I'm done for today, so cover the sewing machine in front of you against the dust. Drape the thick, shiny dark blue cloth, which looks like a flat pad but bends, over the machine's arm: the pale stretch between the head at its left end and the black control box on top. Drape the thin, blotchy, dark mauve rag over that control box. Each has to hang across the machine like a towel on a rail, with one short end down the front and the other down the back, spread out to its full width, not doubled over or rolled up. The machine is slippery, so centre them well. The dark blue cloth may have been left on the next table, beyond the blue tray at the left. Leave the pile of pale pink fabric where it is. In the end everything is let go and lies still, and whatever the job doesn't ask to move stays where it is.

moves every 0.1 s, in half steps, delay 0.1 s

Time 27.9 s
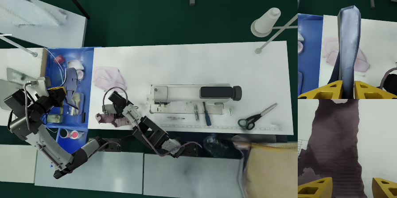C578 R407783267439578485486508599036 L377691290520569570598479493009

R472514520
R474506519505504503500
R476500520505504503500
R482504517
R483508515
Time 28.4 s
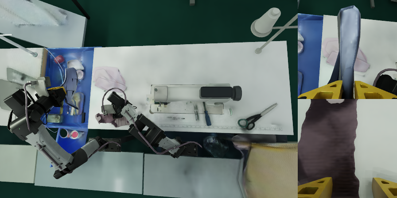C578 R404786268439577485484507599036 L377691290520569570598479493009

R487514514
R488520511
R492524510501506496500
R496524509499506494500
R500524506498506492500
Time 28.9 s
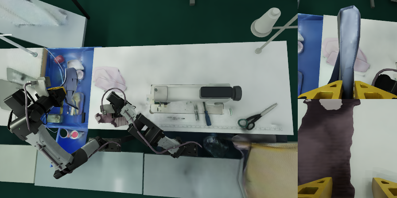C578 R402786269436575486484505599036 L377691290520569570598479493009

R501524506498506492500
R503524505498506492500
R503524505498506492464
R503522505500506492464
R510524506499506490487
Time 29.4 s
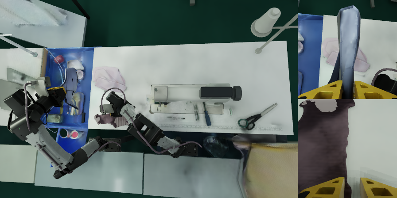C578 R401786269435574485484505599008 L377691290520569570598479493009

R509524504499504490492
R509522504499504490492
R510522506500504492492
R510522506502504491492
R511522503499504490492
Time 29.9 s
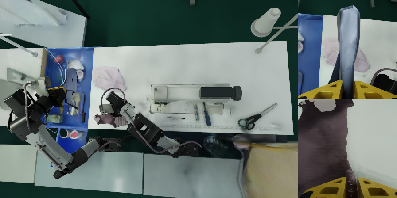C578 R400786269435574485484505599008 L377691290520569570598479493009

R513522503499504490492
R511522503500504492492
R512522505502504491492
R513522503499504490492
R511522503500504492492
R512520505502504491492
R512520505500504492492
R511520503500504492492
R512520505502504491492
R512520505502504491492
R512520505500504492492
R511492501500506494492
R512464497500506494492
R512422497499512496492
R508380500500514502492
R493342512500526516492
R478352520504522524492
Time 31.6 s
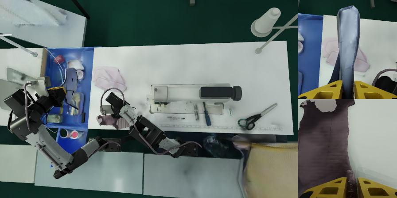C578 R405783266442580484490512599008 L377691290520569570598479493009

R474332521499528529492
R480328519497534528492
R482350517498528525492
R480332519501532529492
R492336517505538521492
